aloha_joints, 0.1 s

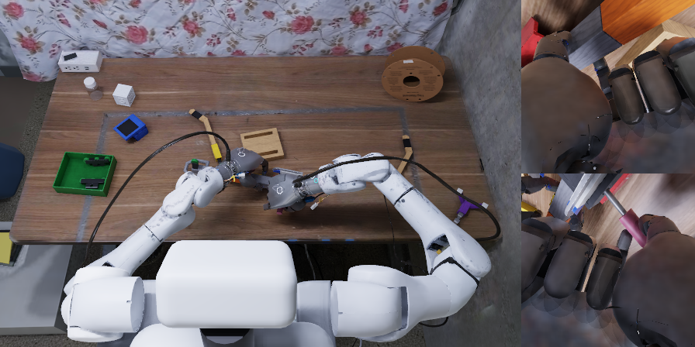R joints -33 -59 -36 -112 -62 60 16, 392 -92 73, 26 -3 -96, -24 -97 -4, 12, tips -49 -153 231, -48 -174 232, -23 -145 131, -4 -146 130, 13 -153 123. L joints 45 31 41 -108 53 8 -27, 493 -35 47, -5 -25 -97, 98 -19 0, 26, tips -59 155 217, -60 191 217, -29 158 121, -10 158 117, 5 162 110. Camera -166 -42 1252, 50 1 -87, 1 -100 0
[0.784, 0.542, 0.715, -1.886, 0.933, 0.142, -0.464, 0.28, -0.059, 0.155, 0.217, -0.060, 0.191, 0.217, -0.029, 0.158, 0.121, -0.010, 0.158, 0.117, 0.005, 0.162, 0.110, -0.570, -1.026, -0.631, -1.953, -1.089, 1.041, 0.274, 0.13, -0.049, -0.153, 0.231, -0.048, -0.174, 0.232, -0.023, -0.145, 0.131, -0.004, -0.146, 0.130, 0.013, -0.153, 0.123]

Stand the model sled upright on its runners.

[0.784, 0.542, 0.715, -1.886, 0.933, 0.142, -0.464, 0.00, -0.059, 0.155, 0.217, -0.060, 0.191, 0.217, -0.029, 0.158, 0.121, -0.010, 0.158, 0.117, 0.005, 0.162, 0.110, -0.548, -1.018, -0.643, -1.931, -1.100, 1.046, 0.264, 0.00, -0.049, -0.153, 0.231, -0.048, -0.174, 0.232, -0.023, -0.145, 0.131, -0.004, -0.146, 0.130, 0.013, -0.153, 0.123]
